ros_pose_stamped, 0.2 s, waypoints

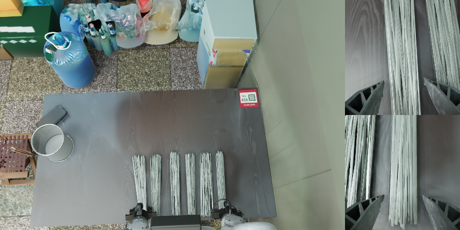R 132 -242 19, 37 -2 -93, -3 -100 1, 52. L 152 150 18, 50 3 -87, 6 -100 0, 53. Camera 65 9 1571, 34 -1 -94, -4 -100 0
right_pose: {position: {x: 0.1325, y: -0.2419, z: 0.0187}, orientation: {x: 0.982, y: -0.016, z: 0.188, w: 0.006}}
right_gripper: {position: 0.0517}
left_pose: {position: {x: 0.1521, y: 0.1500, z: 0.0183}, orientation: {x: -0.966, y: -0.031, z: -0.257, w: 0.008}}
left_gripper: {position: 0.0533}

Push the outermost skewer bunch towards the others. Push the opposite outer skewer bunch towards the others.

right_pose: {position: {x: 0.1333, y: -0.2412, z: 0.0190}, orientation: {x: 0.982, y: -0.021, z: 0.190, w: 0.007}}
right_gripper: {position: 0.0510}
left_pose: {position: {x: 0.1530, y: 0.1503, z: 0.0180}, orientation: {x: -0.965, y: -0.036, z: -0.260, w: 0.011}}
left_gripper: {position: 0.0530}
